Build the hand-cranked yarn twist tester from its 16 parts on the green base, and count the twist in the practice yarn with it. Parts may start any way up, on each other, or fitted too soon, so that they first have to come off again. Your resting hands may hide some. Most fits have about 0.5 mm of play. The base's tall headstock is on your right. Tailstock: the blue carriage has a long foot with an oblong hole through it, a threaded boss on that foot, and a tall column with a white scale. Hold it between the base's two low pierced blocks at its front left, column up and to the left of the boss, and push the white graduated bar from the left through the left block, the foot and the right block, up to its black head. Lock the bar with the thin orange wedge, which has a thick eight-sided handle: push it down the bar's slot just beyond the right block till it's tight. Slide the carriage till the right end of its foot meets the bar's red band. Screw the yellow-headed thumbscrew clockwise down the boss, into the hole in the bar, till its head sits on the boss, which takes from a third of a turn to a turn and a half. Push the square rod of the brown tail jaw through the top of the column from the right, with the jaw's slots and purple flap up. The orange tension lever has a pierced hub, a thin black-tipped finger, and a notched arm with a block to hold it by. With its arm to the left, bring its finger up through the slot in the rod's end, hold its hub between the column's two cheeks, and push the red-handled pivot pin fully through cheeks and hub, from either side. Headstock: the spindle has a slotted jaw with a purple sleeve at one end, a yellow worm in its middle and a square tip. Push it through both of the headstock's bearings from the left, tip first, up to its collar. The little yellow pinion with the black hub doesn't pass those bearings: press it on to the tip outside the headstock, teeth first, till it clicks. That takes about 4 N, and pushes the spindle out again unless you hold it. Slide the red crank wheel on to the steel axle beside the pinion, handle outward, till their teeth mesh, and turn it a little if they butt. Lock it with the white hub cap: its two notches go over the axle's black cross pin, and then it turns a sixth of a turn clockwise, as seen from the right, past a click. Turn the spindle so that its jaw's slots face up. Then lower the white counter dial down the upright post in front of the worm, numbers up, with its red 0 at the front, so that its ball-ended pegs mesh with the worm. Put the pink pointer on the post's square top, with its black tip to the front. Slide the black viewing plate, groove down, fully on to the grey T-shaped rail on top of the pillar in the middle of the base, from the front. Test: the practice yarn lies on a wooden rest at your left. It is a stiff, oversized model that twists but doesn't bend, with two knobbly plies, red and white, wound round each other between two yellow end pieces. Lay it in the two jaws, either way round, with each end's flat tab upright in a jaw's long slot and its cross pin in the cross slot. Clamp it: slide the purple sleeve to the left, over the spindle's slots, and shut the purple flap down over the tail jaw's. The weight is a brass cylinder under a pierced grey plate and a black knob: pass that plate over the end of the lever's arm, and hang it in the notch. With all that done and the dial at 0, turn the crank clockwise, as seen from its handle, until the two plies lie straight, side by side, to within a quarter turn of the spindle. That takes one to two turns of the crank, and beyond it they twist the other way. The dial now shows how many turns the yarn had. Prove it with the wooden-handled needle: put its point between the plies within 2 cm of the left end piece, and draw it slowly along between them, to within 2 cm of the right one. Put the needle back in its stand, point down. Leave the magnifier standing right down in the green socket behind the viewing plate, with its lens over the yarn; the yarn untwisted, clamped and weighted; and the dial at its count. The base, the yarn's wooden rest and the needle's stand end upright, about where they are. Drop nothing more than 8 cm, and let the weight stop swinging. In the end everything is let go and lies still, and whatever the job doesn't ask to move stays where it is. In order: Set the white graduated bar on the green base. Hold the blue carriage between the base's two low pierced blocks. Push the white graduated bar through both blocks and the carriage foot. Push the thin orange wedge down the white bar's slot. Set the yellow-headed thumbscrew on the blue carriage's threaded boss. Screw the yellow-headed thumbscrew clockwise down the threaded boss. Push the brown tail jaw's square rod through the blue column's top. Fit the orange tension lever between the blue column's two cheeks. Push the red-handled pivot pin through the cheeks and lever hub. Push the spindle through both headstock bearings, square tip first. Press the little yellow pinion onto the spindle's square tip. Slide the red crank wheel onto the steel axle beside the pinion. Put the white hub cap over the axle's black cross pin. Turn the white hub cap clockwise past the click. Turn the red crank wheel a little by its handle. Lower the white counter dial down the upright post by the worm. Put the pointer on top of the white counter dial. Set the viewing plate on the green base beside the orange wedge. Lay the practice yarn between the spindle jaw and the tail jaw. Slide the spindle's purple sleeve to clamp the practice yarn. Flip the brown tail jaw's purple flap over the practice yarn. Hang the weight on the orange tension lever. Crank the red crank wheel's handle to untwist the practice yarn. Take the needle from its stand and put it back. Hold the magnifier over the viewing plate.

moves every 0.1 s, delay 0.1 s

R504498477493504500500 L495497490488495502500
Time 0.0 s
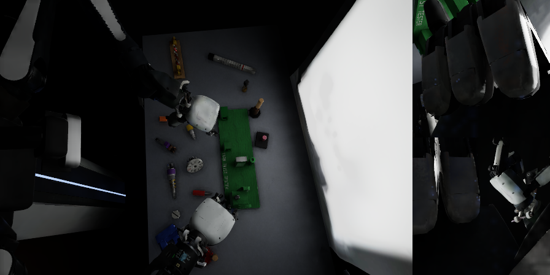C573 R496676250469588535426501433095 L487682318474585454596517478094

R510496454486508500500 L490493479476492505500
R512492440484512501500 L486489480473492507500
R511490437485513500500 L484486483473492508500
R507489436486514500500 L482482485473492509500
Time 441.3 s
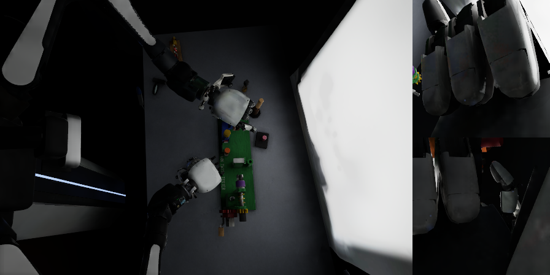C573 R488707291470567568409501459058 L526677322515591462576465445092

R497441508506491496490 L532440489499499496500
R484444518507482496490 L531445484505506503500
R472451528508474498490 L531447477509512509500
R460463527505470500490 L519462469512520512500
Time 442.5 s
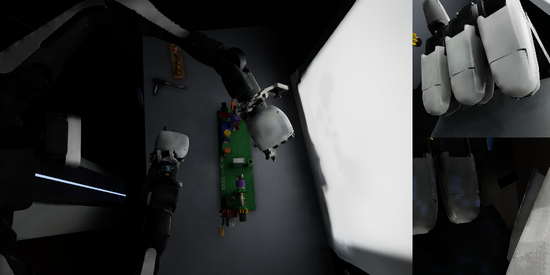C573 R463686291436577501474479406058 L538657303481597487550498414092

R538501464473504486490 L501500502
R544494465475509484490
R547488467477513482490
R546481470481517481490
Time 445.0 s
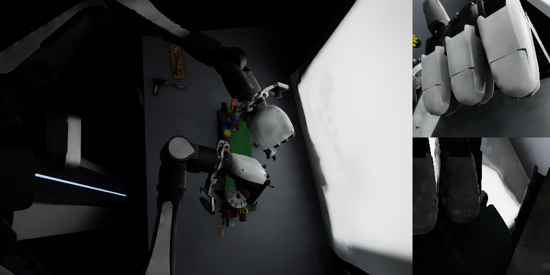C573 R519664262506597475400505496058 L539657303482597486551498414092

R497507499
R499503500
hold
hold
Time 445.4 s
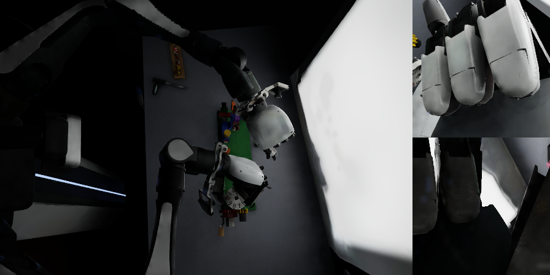C573 R519666262505596474400504495058 L539657303482597486551498414092

R499502502
R498504503
R498504502
R498502501
R499501501
hold
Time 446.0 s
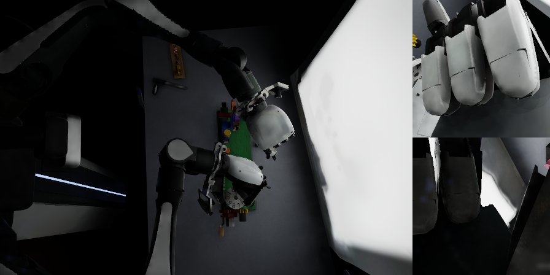C573 R518667262506597474400504495058 L539657303482597486551498414092

hold
R500502502
R500504503
R499503502
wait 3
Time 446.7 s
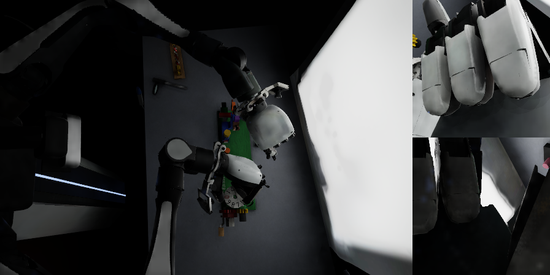C573 R518668263506597474400504495058 L539657303482597486551498414092

R501501500
R501502499
R501502499
hold
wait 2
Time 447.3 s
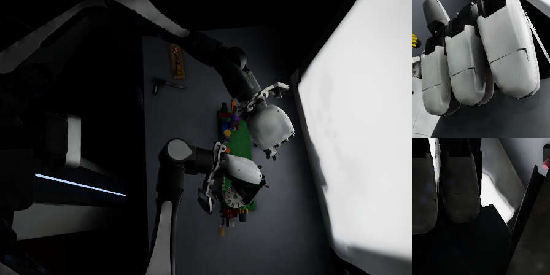C573 R518669263505597474400504495058 L539657303482597486551498414092

hold
R501502500
R500505500
R500507500
R499508500
R500506500
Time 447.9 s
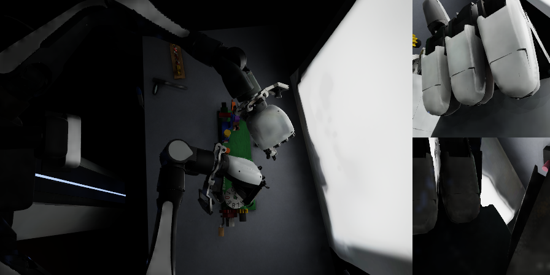C573 R518670262506597475400505495058 L539657303482597486551498414092

R500507501
R500507501
R499507501
R499508501
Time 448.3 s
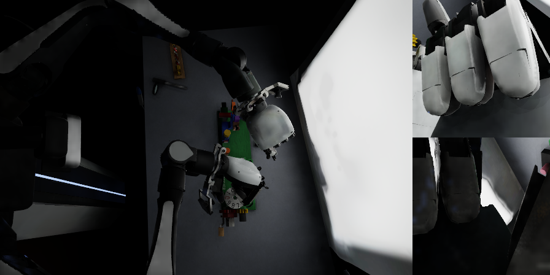C573 R518672262506596474400505495058 L539657303482597486551498414092

R500500500
R500500500500500500490
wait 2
R500501499
R500501497501500501490
R499501499501503501490
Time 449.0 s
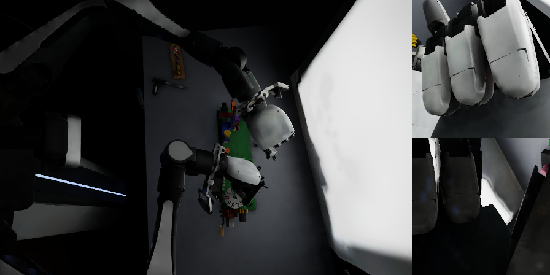C573 R518672262506596474400505495058 L539657303482597486551498414092

R499501500501506501490
R499500501500500500490
R499500502500493500490
R500501503500493500490
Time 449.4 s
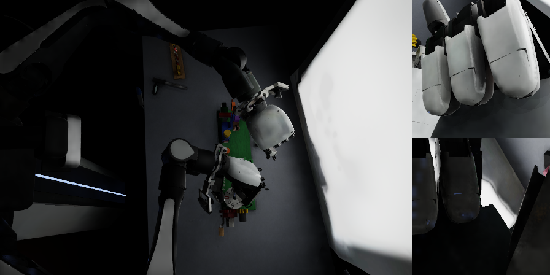C573 R518672262505596474400505497058 L539657303482597486551498414092

R501501502500496500490
R502502502500502500490
R503502502501507500490
R503501502501505500490
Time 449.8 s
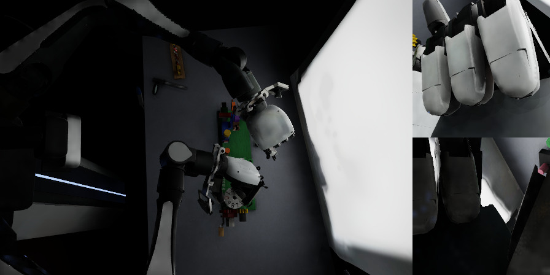C573 R518673262505597474400504496058 L539657303482597486551498414092

R504499501500500499490
R503500499499494499490
R502501498500490499490
R501501498501496499490
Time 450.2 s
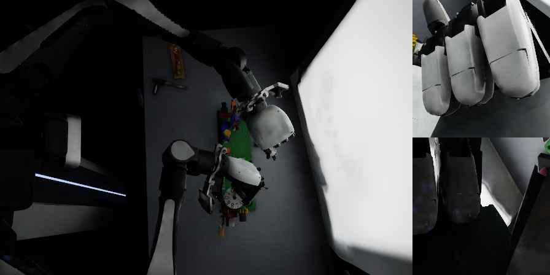C573 R518674262505596474400503494058 L539657303482597486551498414092

R500500497501503499490
R500500500500504499490
R501501502
R501501502
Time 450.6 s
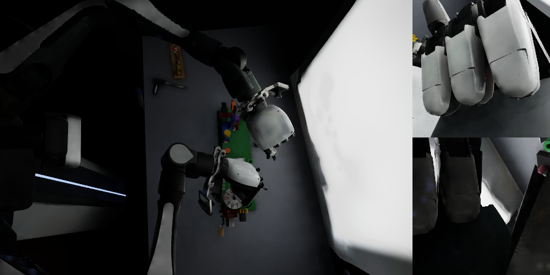C573 R518675262505597476400504495058 L539657303482597486551498414092

R501501501
R501502501
R501503500
R500500500
